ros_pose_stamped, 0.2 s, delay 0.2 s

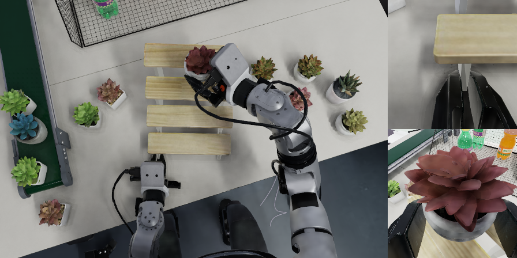R 406 -19 221, 69 62 -36, 66 -75 -3, 58. L 280 97 10, 89 -15 -43, -17 -98 -1, 8. Camera 144 29 825, 23 -3 -97, -14 -99 0
right_pose: {position: {x: 0.4060, y: -0.0193, z: 0.2211}, orientation: {x: -0.776, y: -0.282, z: -0.524, w: 0.210}}
right_gripper: {position: 0.0582}
left_pose: {position: {x: 0.2802, y: 0.0965, z: 0.0103}, orientation: {x: 0.841, y: -0.075, z: 0.534, w: 0.043}}
left_gripper: {position: 0.0076}

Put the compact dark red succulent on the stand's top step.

right_pose: {position: {x: 0.4591, y: 0.0562, z: 0.2219}, orientation: {x: -0.779, y: -0.272, z: -0.529, w: 0.197}}
right_gripper: {position: 0.0170}
left_pose: {position: {x: 0.2802, y: 0.0964, z: 0.0104}, orientation: {x: 0.841, y: -0.076, z: 0.533, w: 0.043}}
left_gripper: {position: 0.0000}
